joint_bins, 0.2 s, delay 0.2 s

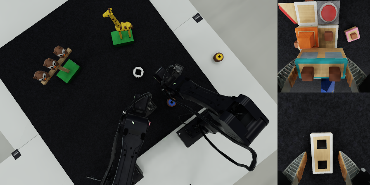R joints 14 98 46 -32 15 72, 285 -248 23, 16 -22 -96, -87 -49 -3, 52. L joints -47 108 88 -70 -1 35, 237 3 123, 1 1 -100, -99 -11 -1, 63. Camera 294 -49 833, 5 -3 -100, -57 -82 0

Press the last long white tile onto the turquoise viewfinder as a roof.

128 128 128 128 128 128 145 128 128 128 128 128 128 117
